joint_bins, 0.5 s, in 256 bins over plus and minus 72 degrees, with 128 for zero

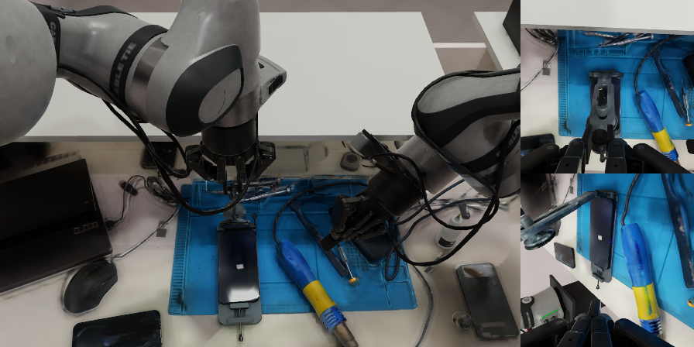R joints -79 35 81 -147 17 135 -22, 361 -115 142, -29 69 -66, 10 -66 -74, 0. L joints -23 -6 -10 -135 -1 130 -36, 413 43 231, 3 0 -100, 4 -100 0, 19. Camera -62 1 838, 64 0 -77, 0 -100 0

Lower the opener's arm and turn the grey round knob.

128 128 128 128 128 128 128 1 127 110 114 95 146 159 99 0
